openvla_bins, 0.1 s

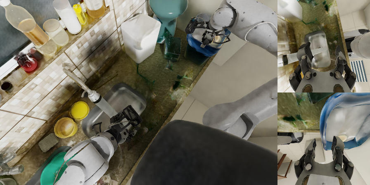R 365 -279 768, 9 15 98, 48 -87 9, 54. L -35 119 583, 43 -29 86, 65 76 -7, 76. Camera 869, 0 -34 -94

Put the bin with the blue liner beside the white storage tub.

130 130 137 128 128 127 105 128 128 128 128 128 128 160
